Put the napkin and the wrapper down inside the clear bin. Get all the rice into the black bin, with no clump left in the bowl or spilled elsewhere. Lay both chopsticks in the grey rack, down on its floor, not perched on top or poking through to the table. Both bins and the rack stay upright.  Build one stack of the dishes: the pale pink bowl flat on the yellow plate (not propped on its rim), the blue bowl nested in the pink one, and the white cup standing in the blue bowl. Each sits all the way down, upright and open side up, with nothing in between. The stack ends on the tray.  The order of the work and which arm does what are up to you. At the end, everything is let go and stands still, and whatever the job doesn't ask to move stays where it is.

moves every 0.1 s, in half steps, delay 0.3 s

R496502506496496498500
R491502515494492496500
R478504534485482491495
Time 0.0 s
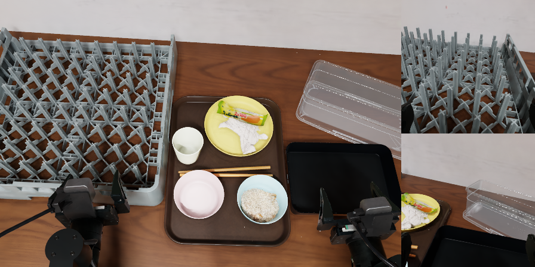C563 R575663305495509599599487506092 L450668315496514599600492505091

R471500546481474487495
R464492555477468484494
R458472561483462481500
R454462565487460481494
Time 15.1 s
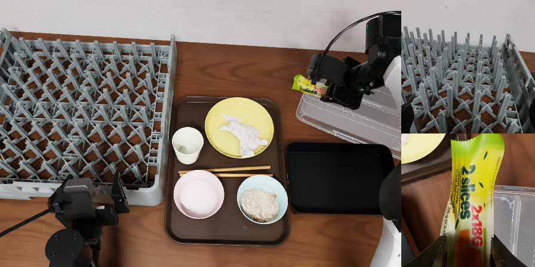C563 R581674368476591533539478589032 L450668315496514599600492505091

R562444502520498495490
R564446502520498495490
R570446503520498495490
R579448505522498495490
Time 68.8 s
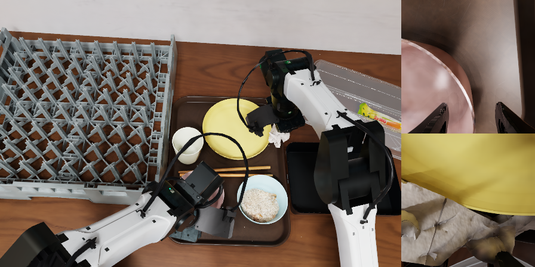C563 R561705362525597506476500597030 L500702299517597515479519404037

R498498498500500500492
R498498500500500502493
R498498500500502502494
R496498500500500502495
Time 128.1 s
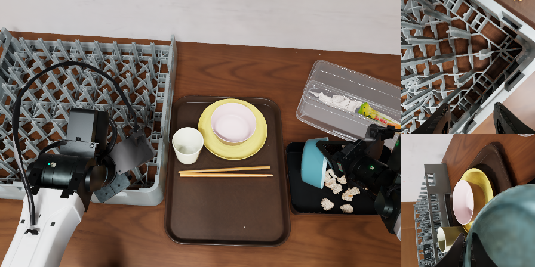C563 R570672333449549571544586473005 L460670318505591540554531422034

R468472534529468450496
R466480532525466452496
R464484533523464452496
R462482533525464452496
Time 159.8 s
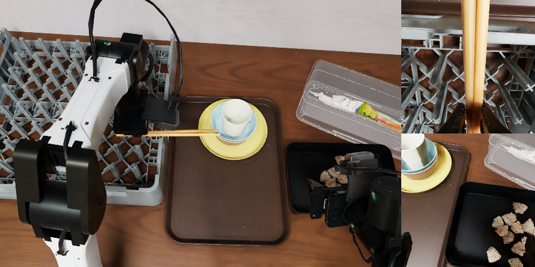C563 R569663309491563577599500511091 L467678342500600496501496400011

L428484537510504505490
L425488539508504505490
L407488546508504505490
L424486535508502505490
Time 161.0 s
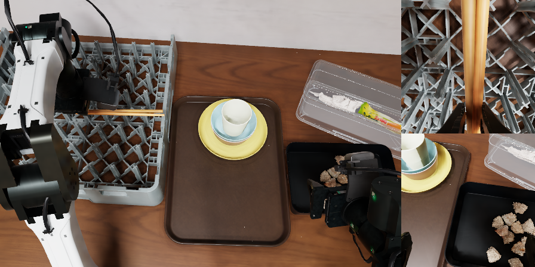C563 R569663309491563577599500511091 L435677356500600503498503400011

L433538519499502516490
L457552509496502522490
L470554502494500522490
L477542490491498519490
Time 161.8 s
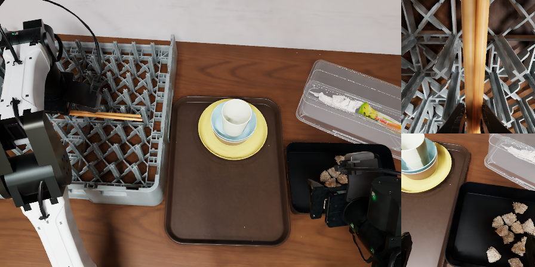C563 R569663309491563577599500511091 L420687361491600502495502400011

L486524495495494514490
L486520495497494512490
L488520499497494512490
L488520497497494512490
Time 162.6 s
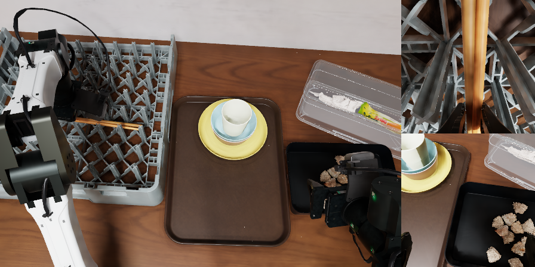C563 R569663309491563577599500511091 L420694361484599500493499400011

L488502499500494506490
L490502499500494506490
L490502499500494506490
L490500499500494506490
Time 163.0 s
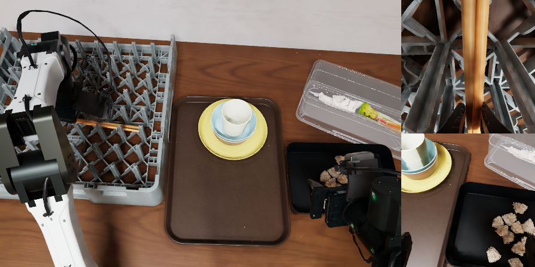C563 R569663309491563577599500511091 L420696361482598499493498400011

L490498501500494506490
L490498501500494506490
L490498501500494506490
L490498501500494506490
L490498501500494506490
L490498501500496506490
L492498501
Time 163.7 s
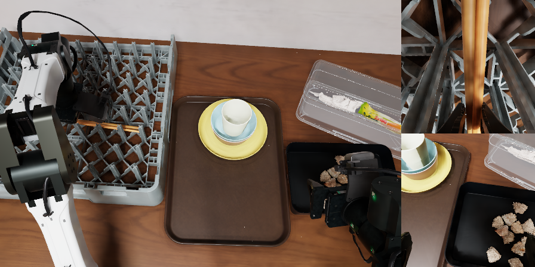C563 R569663309491563577599500511091 L420696361482598499494497400011

L496500502
L496500502
hold
hold
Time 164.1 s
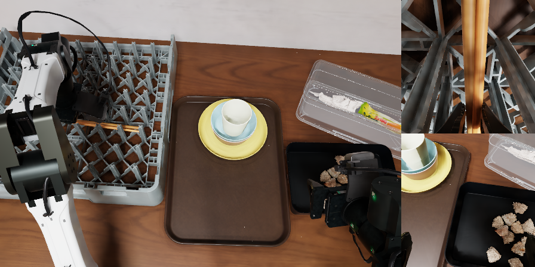C563 R569663309491563577599500511091 L419696360480598498496497400011

L498500502500500500517
L498500502500500500517
L498500504500500500513
L498500500500502500509
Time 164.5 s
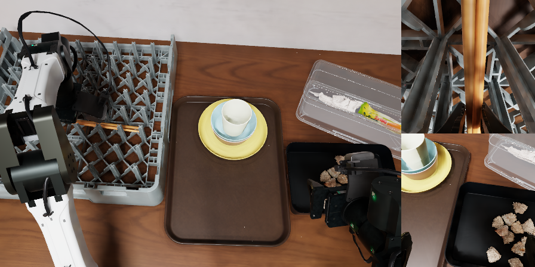C563 R569663309491563577599500511091 L419696360480598498496497400013

L498502500498508500508
L500502500498508500508
L498502500498508500508
L498486500498508500508
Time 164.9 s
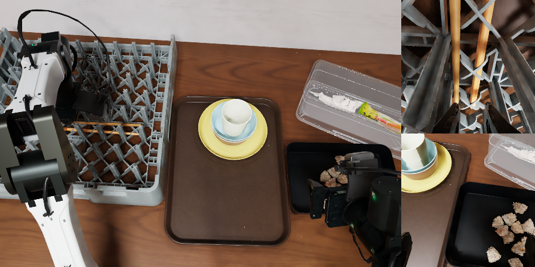C563 R569663309491563577599500511091 L419696361480598498500498400019

L498470502500508500508
L496430506504508502508
L497390508508508503507
L495374516514510505500
L493368519518508505500
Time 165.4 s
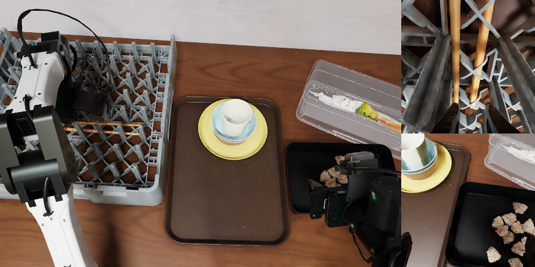C563 R569663309491563577599500511091 L419695360480598497501498400023

L495386514516506505500
L495404512516506505500
L496434506512504503500
L496452502508504503500
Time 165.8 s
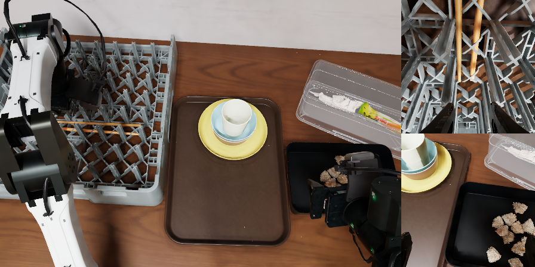C563 R569663309491563577599500511091 L419681361479598499499498400027

L496458500508504503500
L496462500508504503500
L498462500506504504500
L498462498506504502500
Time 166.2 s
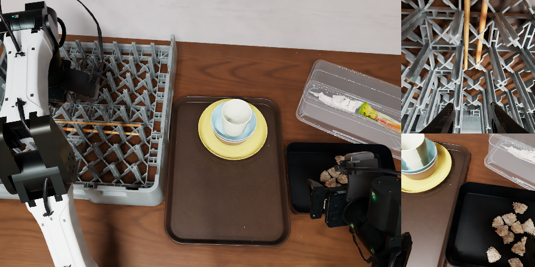C563 R569663309491563577599500511091 L419676362479598502499501400027

L498462500508504501500
L498464502508504501500
L498464500506504502500
L498464500506504502500
L498464502508504501500
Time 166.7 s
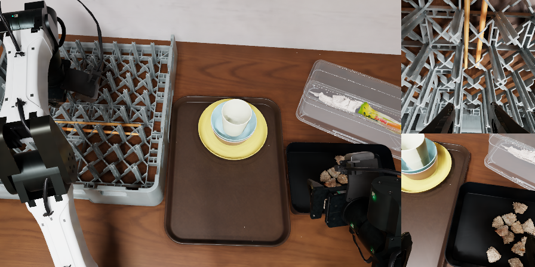C563 R569663309491563577599500511091 L419676362478598502499501400027

L498468500506504502500
L498468500506504502500
L498468500506504502500
L498468500506504502500
L498468500506504502500
L498468500506504502500
L498468500506504502500
L498472500506502502500
L498476500506502502500
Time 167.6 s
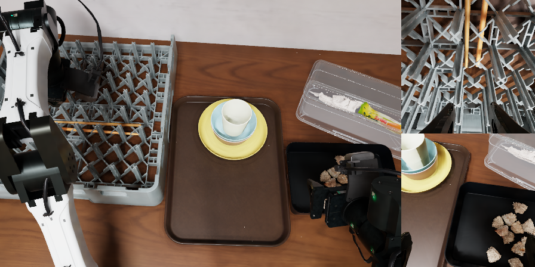C563 R569663309491563577599500511091 L418675362478598502498502400027

L498478500
L498480500
L498480498
L498480498
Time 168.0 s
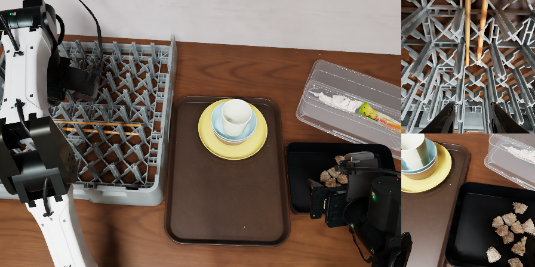C563 R569663309491563577599500511091 L418674363478598503497502400027

L498482498
L498482498
L500482498
L500484496
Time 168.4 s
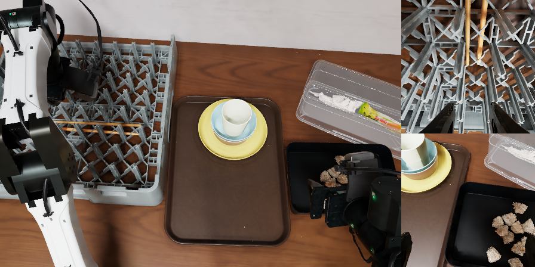C563 R569663309491563577599500511091 L418674363478598503496502400027

L498484498
L500484498
L500484498
L498484498
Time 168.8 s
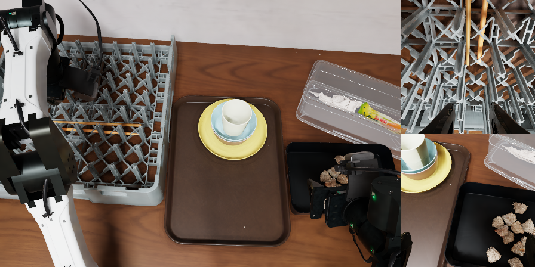C563 R569663309491563577599500511091 L418673363478598503496502400027

L498484498
L500484498
L500484498
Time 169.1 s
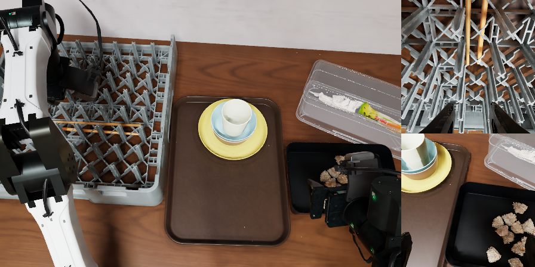C563 R569663309491563577599500511091 L418673363478598503496502400027

done
